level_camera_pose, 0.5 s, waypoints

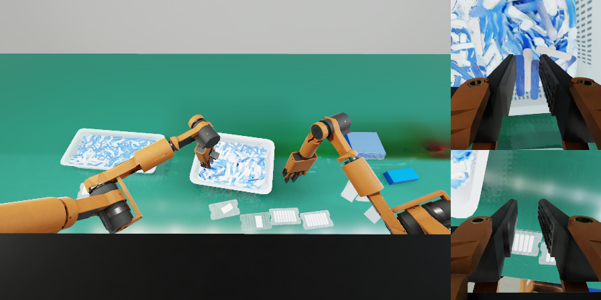R 264 810 370, 0 100 0, 98 0 19, 21. L -71 832 456, 5 99 10, -35 12 -93, 23. Base. Camera 944, 0 85 53, 100 0 0
R566703342500600500598500519021 L482708364505599510465512407023 B500500500

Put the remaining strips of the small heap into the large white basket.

R566703343500600500598500519022 L483710365506599511465513407021
